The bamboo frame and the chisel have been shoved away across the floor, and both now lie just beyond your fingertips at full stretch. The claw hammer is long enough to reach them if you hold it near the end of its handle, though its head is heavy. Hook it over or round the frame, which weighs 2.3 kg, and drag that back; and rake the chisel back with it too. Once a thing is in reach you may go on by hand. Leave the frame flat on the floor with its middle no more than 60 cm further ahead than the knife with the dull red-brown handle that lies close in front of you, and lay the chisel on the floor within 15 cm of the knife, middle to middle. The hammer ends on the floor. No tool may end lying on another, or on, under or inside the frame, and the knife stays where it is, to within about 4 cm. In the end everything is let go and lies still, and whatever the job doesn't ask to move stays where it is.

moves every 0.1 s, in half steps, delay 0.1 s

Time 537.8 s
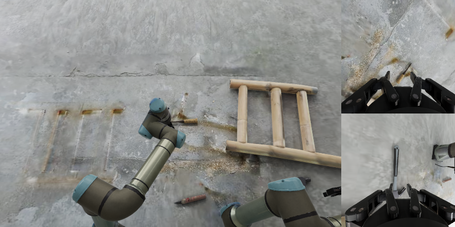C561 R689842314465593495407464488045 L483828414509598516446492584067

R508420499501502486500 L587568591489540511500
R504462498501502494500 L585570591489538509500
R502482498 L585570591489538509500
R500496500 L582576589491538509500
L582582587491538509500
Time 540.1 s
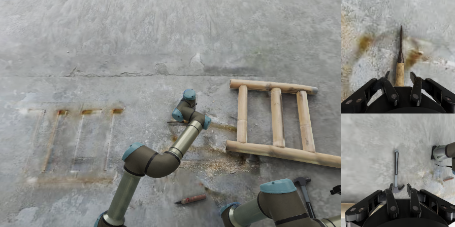C561 R691829314472596496405472490045 L513881447500600500493500600067

L498522500
L498520500
L498514500
L498508500
hold
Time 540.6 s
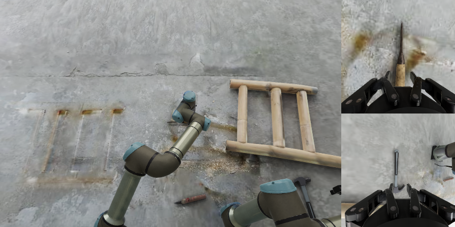C561 R691829314472596496405472490045 L513885447500600500493500600067

hold
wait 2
L500500500502500500460
L500500500502500500460
L500498500500500500460
L504492502500500500460
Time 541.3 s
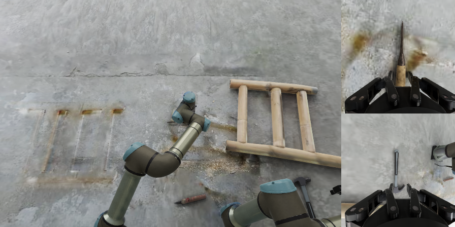C561 R691829314472596496405472490045 L513886447500600500493500600038

L502496500500500500462
L500502500500500500470
L500502500500500500470
L500500500500500500470
hold
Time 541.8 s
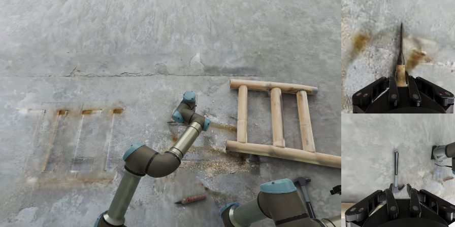C561 R691829314472596496405472490045 L513886448500600500493500600030

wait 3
L500476500
L500454500
L500406500
L502374502
L504360478
L504366456
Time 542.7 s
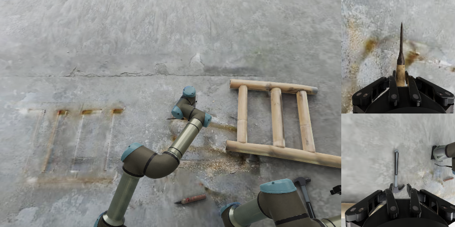C561 R691829314472596496405472490045 L513870447499600500493500600030

L509410406
L512450379
L515488355
L514492359
L512498357
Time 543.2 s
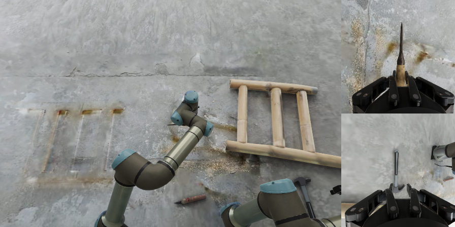C561 R691829314472596496405472490045 L515856420499600500493500600030

L514498357
L515500355
L514500357
L514498357
L514498357
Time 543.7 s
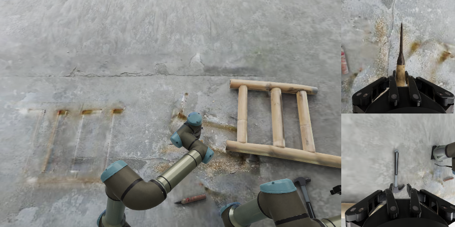C561 R691829314472596496405472490045 L518856390499600500493500600030

L515500355
L515500355
L514502357
L514504359
L512534379
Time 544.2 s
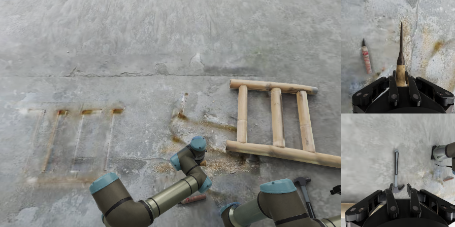C561 R691829314472596496405472490045 L522857354499600500493500600030

L510560397
L506594440
L503604470
L500604496
L500594498
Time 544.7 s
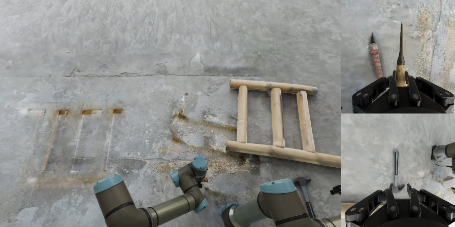C561 R691829314472596496405472490045 L523874341500600500493500600030

L500564500
L500544498
L500518498
L498508498
L498500500
